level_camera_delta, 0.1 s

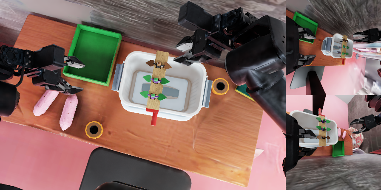R 106 742 245, -56 83 -1, 18 14 97, 33. L -178 760 182, 65 76 -2, -3 0 -100, 60. Camera 1049, 0 99 17, 100 0 0

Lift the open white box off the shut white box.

R498516500500500500499 L500500500500500500499
